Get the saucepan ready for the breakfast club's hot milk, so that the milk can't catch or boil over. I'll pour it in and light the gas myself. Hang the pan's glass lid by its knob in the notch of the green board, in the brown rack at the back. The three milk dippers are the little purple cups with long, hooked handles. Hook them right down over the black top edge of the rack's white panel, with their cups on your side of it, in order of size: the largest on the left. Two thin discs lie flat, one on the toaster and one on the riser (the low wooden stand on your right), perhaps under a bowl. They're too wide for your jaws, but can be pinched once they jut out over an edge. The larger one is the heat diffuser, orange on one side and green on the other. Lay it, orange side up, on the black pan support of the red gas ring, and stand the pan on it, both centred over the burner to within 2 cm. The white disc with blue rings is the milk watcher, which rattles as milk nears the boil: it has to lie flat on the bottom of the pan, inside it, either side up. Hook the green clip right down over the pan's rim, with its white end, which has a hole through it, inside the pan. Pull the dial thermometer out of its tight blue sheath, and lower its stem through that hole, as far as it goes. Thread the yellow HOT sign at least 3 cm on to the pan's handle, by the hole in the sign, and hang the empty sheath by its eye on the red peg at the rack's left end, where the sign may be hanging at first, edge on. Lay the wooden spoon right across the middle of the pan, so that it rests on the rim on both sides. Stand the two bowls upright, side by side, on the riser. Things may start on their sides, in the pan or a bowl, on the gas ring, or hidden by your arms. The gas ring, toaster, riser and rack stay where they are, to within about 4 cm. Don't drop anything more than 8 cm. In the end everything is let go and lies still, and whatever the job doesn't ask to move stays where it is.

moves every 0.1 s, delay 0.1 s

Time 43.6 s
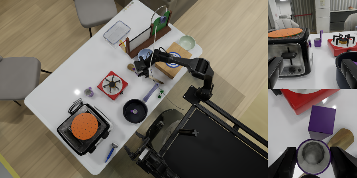C576 R508762348457590489471497596045 L495745233425504566565512575087

R500478538503517504490
R501478541503518504490
R501478545502520504490
R501481539503517504490
R502484542503518504490
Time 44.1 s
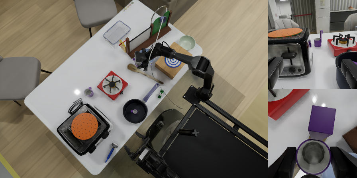C576 R509755363453588501496496600045 L495745233425504566565512575087

R503486545503519504490
R501486539503516504490
R503485543503518505490
R504485547503520505490
R504487540503517504490
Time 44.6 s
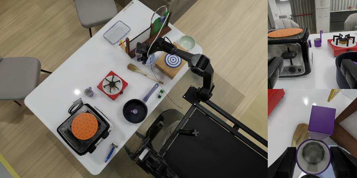C576 R510753375453588510517498598045 L495745233425504566565512575087

R506488544503518504490
R508489547503520504490
R507489539504516504490
R510492541503518503490
R512495543502519503490
